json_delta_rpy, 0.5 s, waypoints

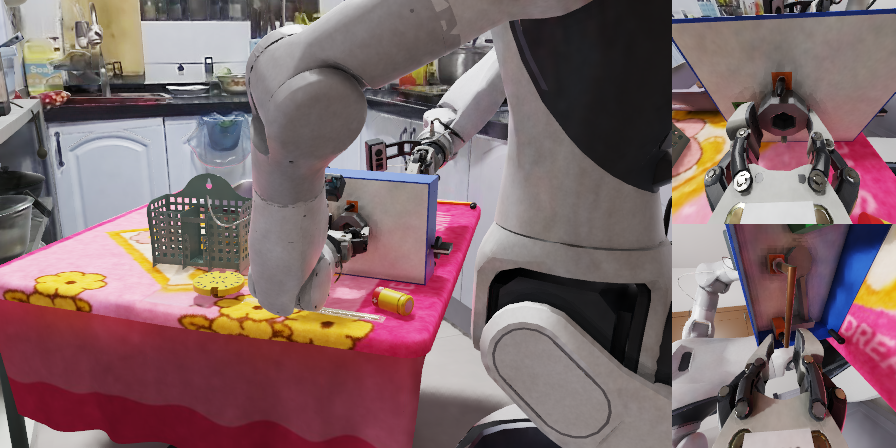R 327 -123 142, -15 95 -29, 8 -28 -96, 26. L 374 15 90, 20 -98 2, -98 -20 0, 61. Camera -159 890 395, 52 -81 -28, -84 -54 0

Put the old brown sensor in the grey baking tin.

{"right": {"position": {"x": -2.6, "y": 9.2, "z": -8.7}, "rotation": {"roll": 2.8, "pitch": 1.7, "yaw": -1.0}, "grip": 0.22}, "left": {"position": {"x": 0.0, "y": 0.0, "z": -0.1}, "grip": 0.16}}
